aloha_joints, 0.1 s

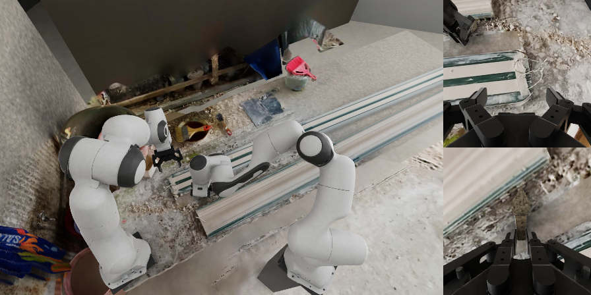R joints -61 57 66 -123 -73 124 -121, 313 73 31, 6 -2 -100, 6 100 -2, 14. L joints 5 14 34 -133 -23 119 122, 397 249 108, -42 -14 -90, -33 94 0, 85. Camera -185 -21 1215, 54 1 -84, 2 -100 0
[0.096, 0.247, 0.599, -2.324, -0.408, 2.076, 2.123, 1.00, -1.067, 0.988, 1.149, -2.138, -1.279, 2.163, -2.105, 0.16]

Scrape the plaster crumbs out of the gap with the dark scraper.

[0.096, 0.247, 0.599, -2.324, -0.408, 2.076, 2.123, 1.00, -1.030, 1.012, 1.115, -2.107, -1.315, 2.185, -2.096, 0.01]
